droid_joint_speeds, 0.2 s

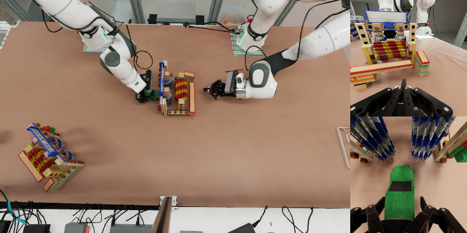R joints 7 29 30 -135 -10 169 -48, 398 -150 31, 0 26 -97, 100 0 0, 83. L joints 49 56 -61 -139 -35 153 134, 376 200 72, -24 -87 -43, -97 26 1, 0. Camera 839 24 935, -32 0 -95, -1 100 0

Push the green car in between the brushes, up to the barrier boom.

[0.00, 0.00, 0.00, 0.00, 0.00, 0.00, 0.00, 0.06, 0.00, 0.00, 0.00, 0.00, 0.00, -0.01, 0.00, 1.00]
